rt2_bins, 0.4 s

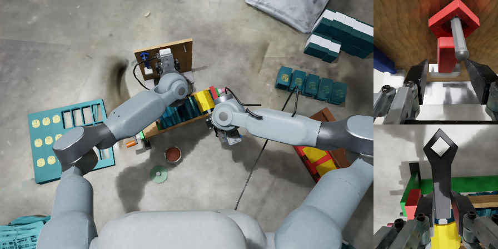R 397 -130 201, 17 6 -98, -33 94 0, 20. L 663 58 214, 68 13 -72, 19 -98 1, 44. Camera 126 -12 1329, 23 -1 -97, -3 -100 0

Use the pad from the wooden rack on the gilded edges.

0 128 128 124 126 134 129 254 104 134 150 128 128 128 143
